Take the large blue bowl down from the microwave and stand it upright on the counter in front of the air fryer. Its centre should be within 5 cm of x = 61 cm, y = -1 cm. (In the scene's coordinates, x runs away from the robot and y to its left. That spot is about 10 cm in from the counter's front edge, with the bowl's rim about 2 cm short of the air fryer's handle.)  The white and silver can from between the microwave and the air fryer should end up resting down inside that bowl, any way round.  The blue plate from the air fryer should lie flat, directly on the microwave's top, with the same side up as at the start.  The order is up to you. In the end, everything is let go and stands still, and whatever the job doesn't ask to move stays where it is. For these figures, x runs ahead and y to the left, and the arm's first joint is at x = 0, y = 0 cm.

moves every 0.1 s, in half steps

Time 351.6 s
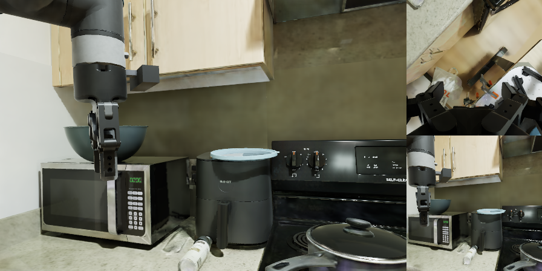C501 R463518351501600502544501410085

R505502510500498500500
R522510536503492500500
R544522574506482500500
R566538612510472501500
R579556645513464501500
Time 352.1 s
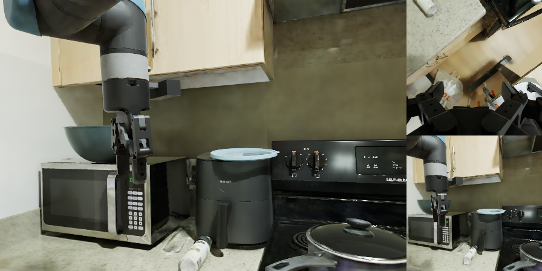C501 R472522366501600506555505416085

R585578669514460499500
R583602683515454498500
R577622691518452497500
R566640687518450497500
R552652677517452496500
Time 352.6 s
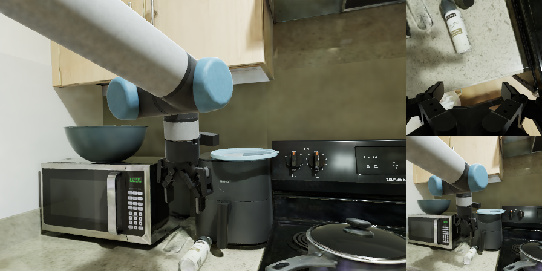C501 R490547408499598520581513442085

R535656657515456495500
R521650633515460495500
R509634607514466496500
R503608578510474498500
R499570547504484498500
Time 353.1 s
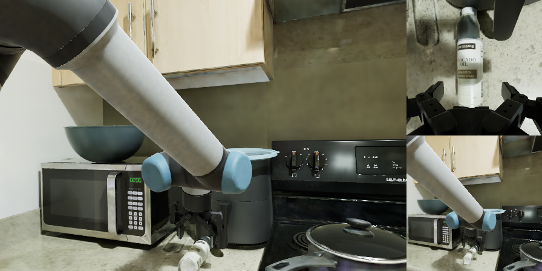C501 R494577434495595530594514468085

R497532519501492499500
R496510504
hold
hold
hold
hold
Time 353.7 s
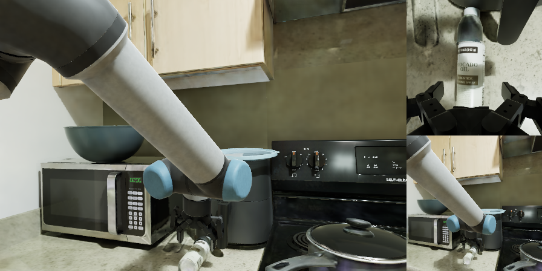C501 R494579435496595530594514470085

R497514503499500501486
R496524507499502501486
R495532512500502500488
R495532512
R495532512
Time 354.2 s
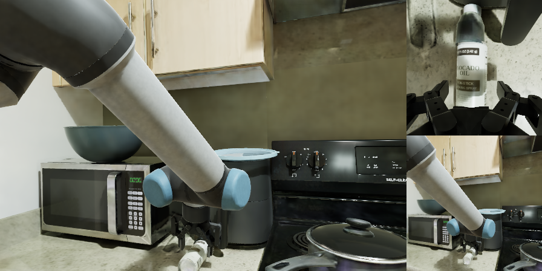C501 R493583437496595530594514469072

R495532509499502501500
R496530510
R498524509
R498520509500502500491
R496518507500502500491
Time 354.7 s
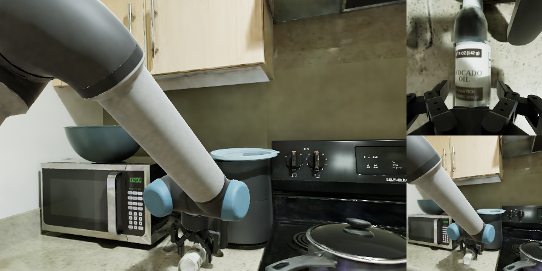C501 R492590439495595530594515468067

R498516506500500500492
R500510503500500500460
R501502501500500500460
R501500501500500500460
R500500500500500500460
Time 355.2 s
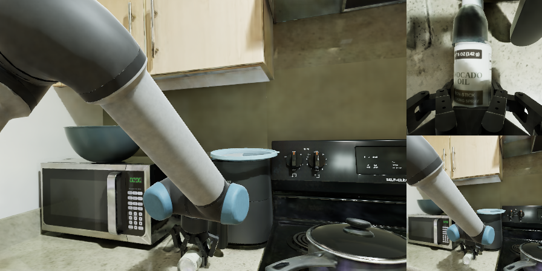C501 R492591440495595530594515468048

R501496499500500500460
R501494499500500500460
R498482493500500500460
R498472490
R497472489
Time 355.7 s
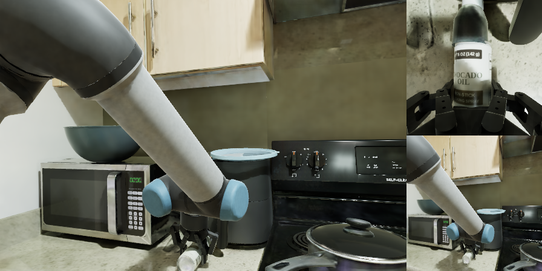C501 R492589439495595530594515468048

R495476485
R495478479
R495478479
R498486487
R500492494
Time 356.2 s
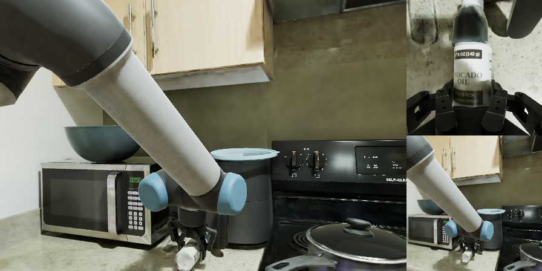C501 R491585436495595530594514468048

R500496497
R500496497
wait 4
R496500502500502500490
R485500502497506500490
R468502506497512500490
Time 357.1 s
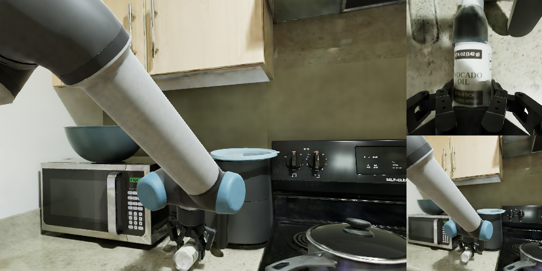C501 R489585436496596529593514466048

R450502509494518500490
R436504512494524500490
R423502512494530500490
R413504511496534499490
R407502508497536497490
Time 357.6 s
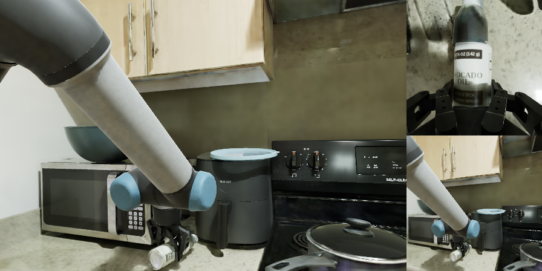C501 R476586438501597526585513449048

R404502509499538499490
R401500506500540497490
R401498503501540499490
R404498500503538497490
R411498498504536498490
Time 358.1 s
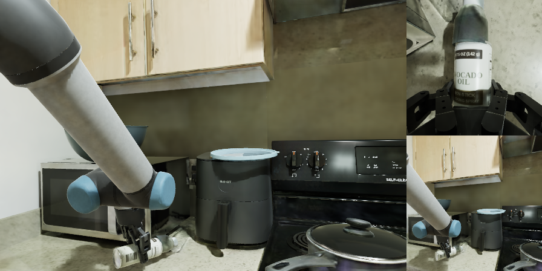C501 R454586438509597524566512426048

R419498498505532497490
R429496496505528497490
R442496496505524497490
R456496496504518498490
R473496497504512498490
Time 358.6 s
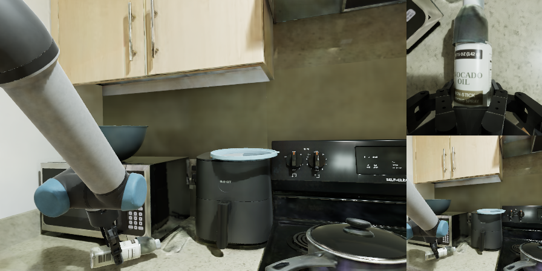C501 R438586437516596524548514413048

R487498499
R496498502
hold
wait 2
R499512501
R499524501
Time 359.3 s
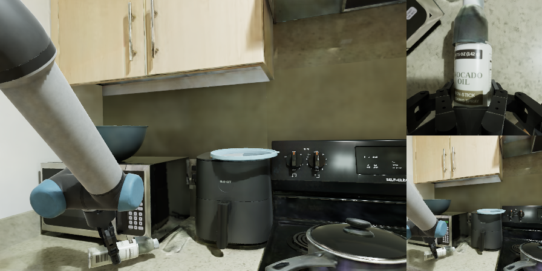C501 R437586437517595525547515413048

R500532500
R500524500
R500520500
R500518500
R500514500499500501522
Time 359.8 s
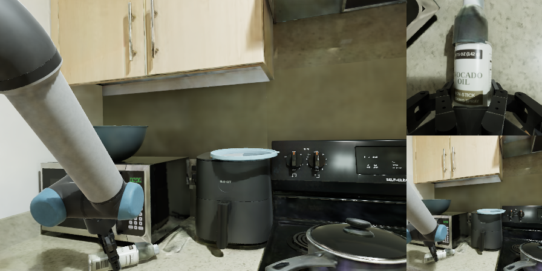C501 R437590438517595525547515413048

R500508497499500501522
R501506499500500500522
R500504500499500499516
R499492499
R495480493
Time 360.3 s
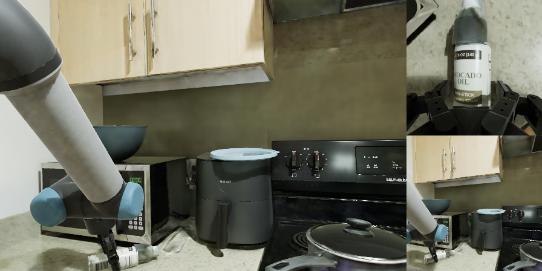C501 R437590437517595524547514413070

R495470490
R494468492
R494470492
R494470492
R494472492
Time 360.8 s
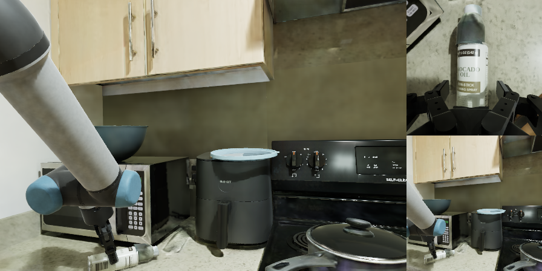C501 R436583435517595524547514413070

R496484496
R499494499
hold
hold
R487452521510504506500
R454326564530512524500
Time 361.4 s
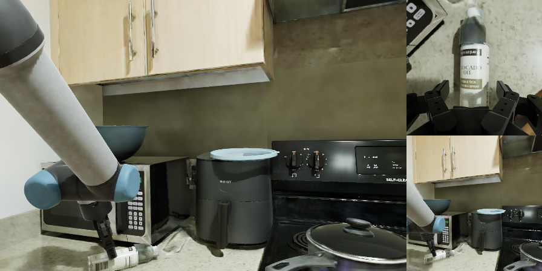C501 R434576437515595528545518412070

R412160593554522545500
R427224567542516537500
R412178529545514543500
R404168490541508544500
R420208488536508538500
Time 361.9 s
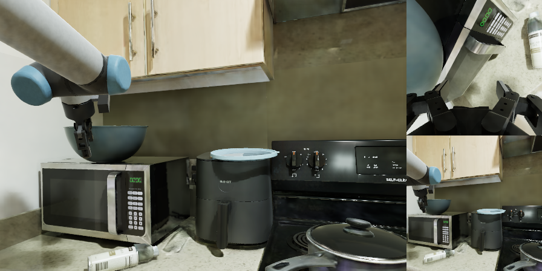C501 R414503447490580559521560423070

R450332475520502523500
R481442488507502507500
R487454491506500505500
hold
hold
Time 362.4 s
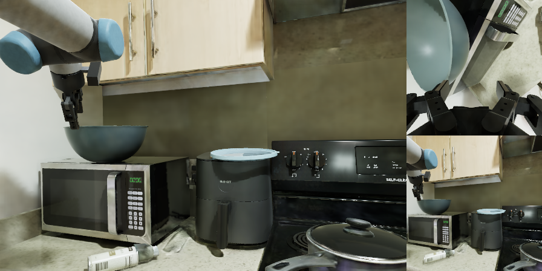C501 R410489444485576564516565426070

hold
hold
R503496511496502499500
R505494521490504499500
R507494528489506498500
R507498528487504499500
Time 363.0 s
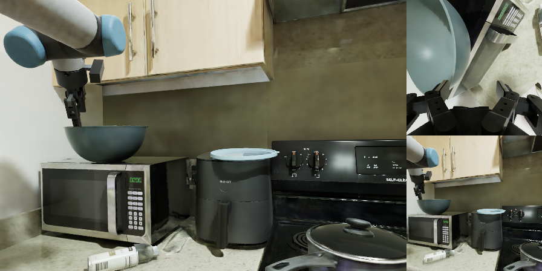C501 R411488448487579560515561423070

R507500528489504498500
R509502529487504499500
R509504529489506498500
R509504529487506499500
R506506529489504498492
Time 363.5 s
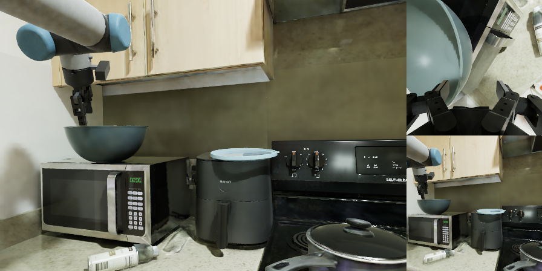C501 R413488454490584553513554417070

R506506529487504499492
R506510529487504497487
R507512528486506498495
R506516527487504497490
R504516525487504499495
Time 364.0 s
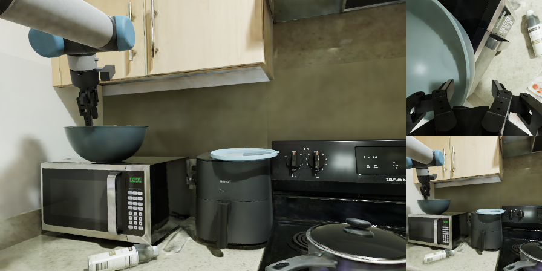C501 R414489460494589545511545412054

R503520524489504498490
R503522524487506499494
R503528521489504498489
R503528518487504499494
R501520511491502498495
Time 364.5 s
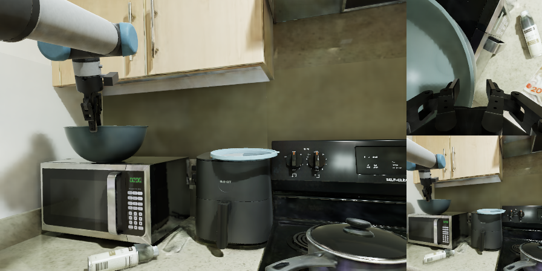C501 R415493464496592538508538408041

R499518510491504498495
R498522509493502499495
R499522507492504501495
R499520507494502500481
R499520507497500500481
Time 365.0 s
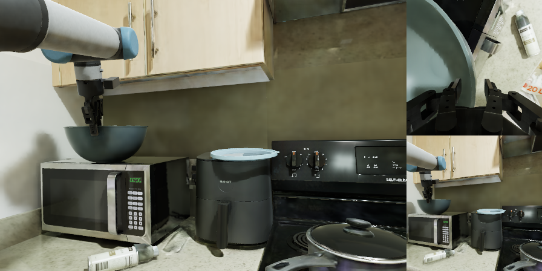C501 R415497466497594533506533406029

R499522507500500500481
R499514504500500500478
R500506503500500500483
R500502500499500499483
R500504500499500499495
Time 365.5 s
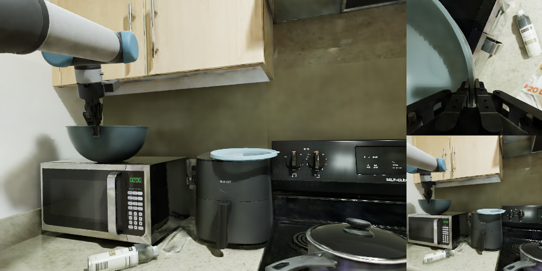C501 R415499466498594533506533406005

R500500500500500500495
R499496501499498501495
R499484501
R501474501
R501466501
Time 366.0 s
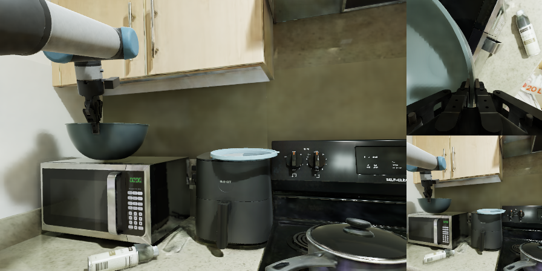C501 R415496466497595532507532406005

R501468501
R500480500
R500492500
hold
hold
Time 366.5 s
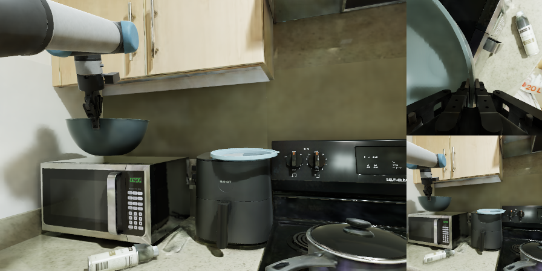C501 R415493466497595532507532406005

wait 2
R509496492501502499495
R537488471501506499495
R571476438500512500495
R603466402500518500495
R620466368500522500495
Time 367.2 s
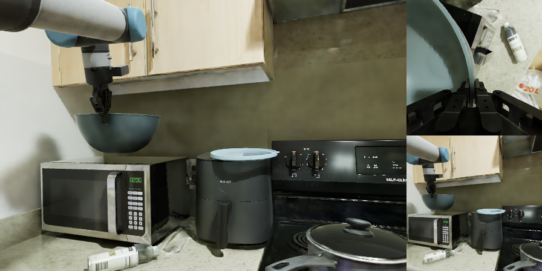C501 R428489454500595532499532405005

R625472341501526499495
R617484323500526500495
R602496315501528499495
R584512318500526500495
R564522332501524499495
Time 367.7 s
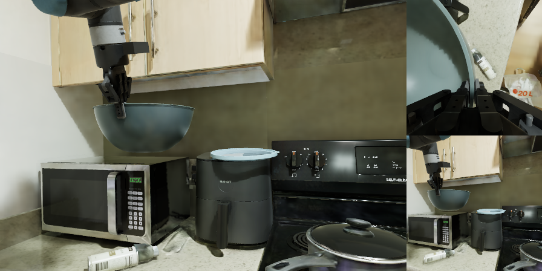C501 R451488415507595531480532407005

R545528356500520500495
R529528389501516499495
R519520431500510500495
R508508470
R502500491
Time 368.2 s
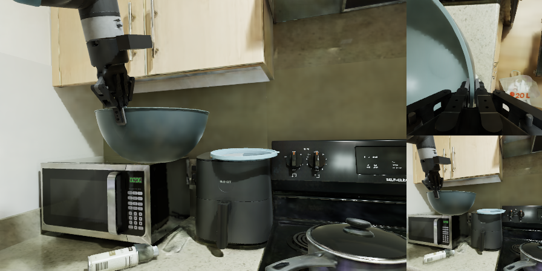C501 R457493396509595530471531410005

hold
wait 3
R507512501
R523544507501502499495
R545590510500504500495
R564636509500506500495
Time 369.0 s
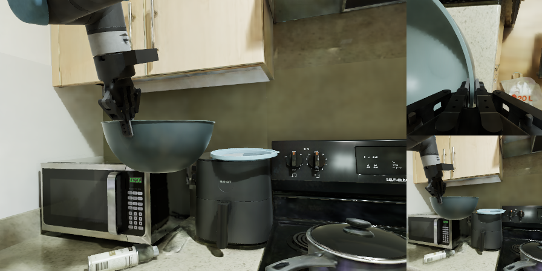C501 R460499397510595531471532410005

R575668500499506501495
R577690486500508500495
R569698468499508501495
R557694451500508500495
R540676442
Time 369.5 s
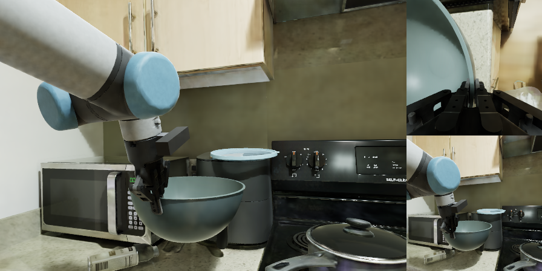C501 R476540392512595530465532412005

R525650442500506500495
R513614450
R505572464
R502532483
R501510496
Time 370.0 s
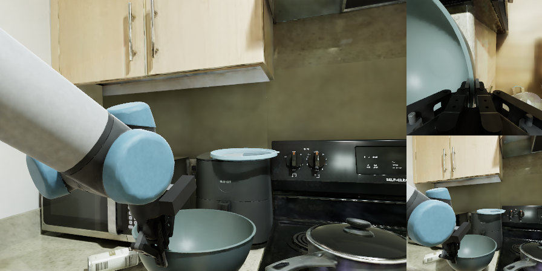C501 R479563383513595529463532413005

hold
hold
hold
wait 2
R499510501
R497522503
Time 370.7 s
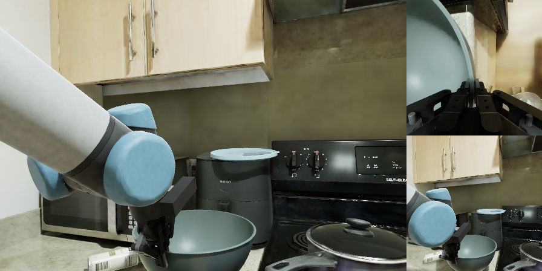C501 R480564383512595529463532413005

R496524502
R497520500
R499514499
R499510499499500501529
R499504499499500501529
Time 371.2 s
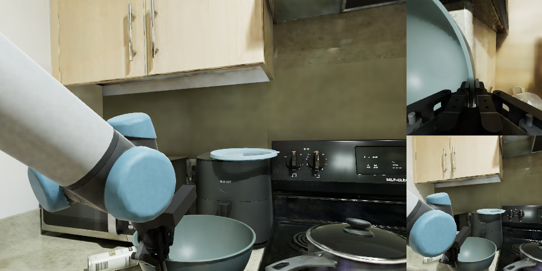C501 R479568383512595529463532413011

R499502499500500500529
R499502499500500500516
R499490499500500500521
R499476499499500501518
R499466499500500500518
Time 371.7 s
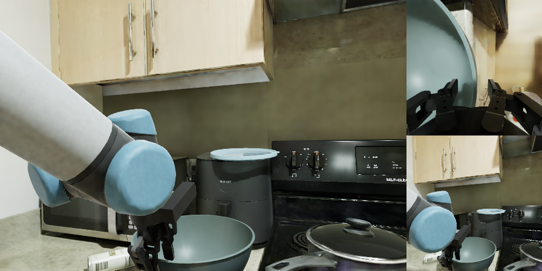C501 R479566383512595529463531413049

R500464500500500500506
R500464500
R500470500
R500472500501500499518
R500470500501500499518
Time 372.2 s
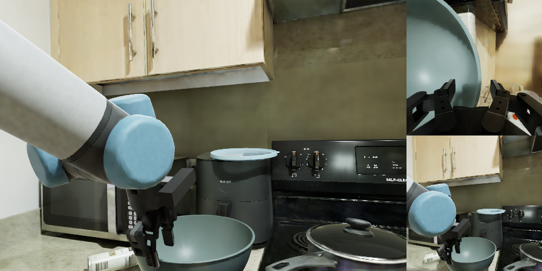C501 R479559383512595529463532413059

R500464500500500500517
R500462500
R500462500
R501470499
R501482499
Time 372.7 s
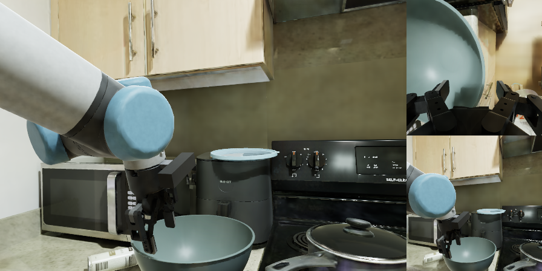C501 R479553383512595529463531413070

R500492500
hold
hold
hold
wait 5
R495500514499494499500
